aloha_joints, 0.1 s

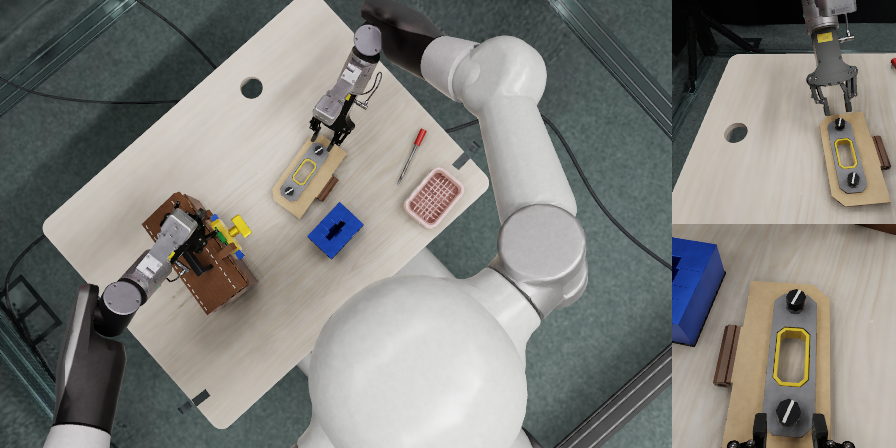R joints 63 32 -119 -37 58 -41 64, 394 -180 59, -22 73 -65, 96 28 0, 32. L joints -87 57 117 -99 -54 6 -26, 418 103 220, 22 -70 -68, -98 -18 -13, 0. Camera 182 -22 1421, 5 -4 -100, -67 -74 0
[-1.513, 0.998, 2.035, -1.734, -0.936, 0.102, -0.452, 0.00, 1.104, 0.567, -2.084, -0.643, 1.014, -0.707, 1.121, 0.45]

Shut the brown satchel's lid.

[-1.428, 0.949, 1.995, -1.699, -0.902, 0.104, -0.419, 0.00, 1.104, 0.567, -2.084, -0.643, 1.014, -0.707, 1.121, 0.45]
